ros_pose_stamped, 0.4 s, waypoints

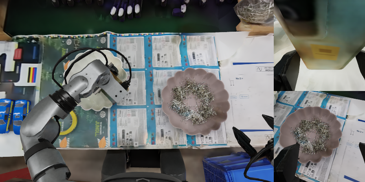R 169 -276 204, 74 33 -58, 38 -92 -5, 80. L 320 127 49, 11 3 -99, -71 70 -6, 75. Camera 152 0 697, 20 3 -98, 1 -100 -3
right_pose: {position: {x: 0.1692, y: -0.2759, z: 0.2041}, orientation: {x: -0.875, y: -0.163, z: -0.443, w: 0.109}}
right_gripper: {position: 0.0798}
left_pose: {position: {x: 0.3195, y: 0.1268, z: 0.0493}, orientation: {x: -0.386, y: 0.921, z: -0.007, w: 0.055}}
left_gripper: {position: 0.0751}

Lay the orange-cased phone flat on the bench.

right_pose: {position: {x: 0.1692, y: -0.2760, z: 0.2042}, orientation: {x: -0.875, y: -0.163, z: -0.443, w: 0.108}}
left_pose: {position: {x: 0.3530, y: 0.1711, z: 0.1235}, orientation: {x: -0.213, y: 0.954, z: -0.160, w: 0.134}}
left_gripper: {position: 0.0339}
